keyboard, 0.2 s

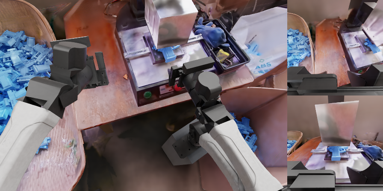R 141 563 366, -29 17 94, 96 0 29, 74. L -167 501 288, -1 66 75, 99 -9 10, 73. Camera 1186, 0 91 40, 100 -1 0

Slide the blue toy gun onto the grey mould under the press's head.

esc
